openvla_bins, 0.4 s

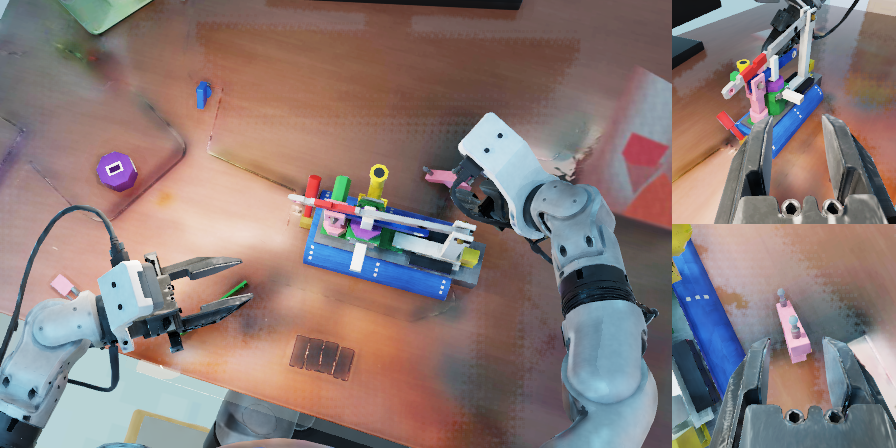R 149 -48 946, -50 -25 83, 67 -72 18, 35. L -97 56 815, 94 -27 22, 33 91 -27, 32. Camera 961, 0 -23 -97

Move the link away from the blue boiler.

126 127 131 128 128 128 110 128 128 128 128 128 128 99
